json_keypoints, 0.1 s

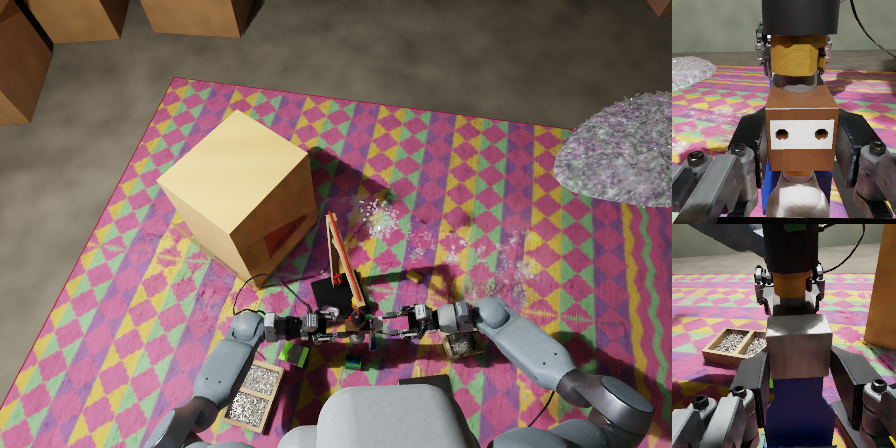R 367 -61 285, 1 98 -22, 100 -2 -1, 38. L 368 10 280, -1 -100 0, -100 1 0, 34. Camera 42 43 1476, 48 0 -88, -3 -100 -2
{"right": {"points": [365.4, -178.1, 311.6, 338.1, -60.6, 285.4, 396.0, -61.5, 285.0]}, "left": {"points": [369.3, 130.0, 279.4, 340.8, 10.3, 279.7, 394.8, 9.6, 279.5]}}

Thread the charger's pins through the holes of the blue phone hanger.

{"right": {"points": [365.4, -178.2, 311.5, 357.0, -60.9, 285.3, 377.0, -61.2, 285.1]}, "left": {"points": [369.4, 130.0, 279.3, 357.5, 10.1, 279.6, 378.1, 9.8, 279.6]}}
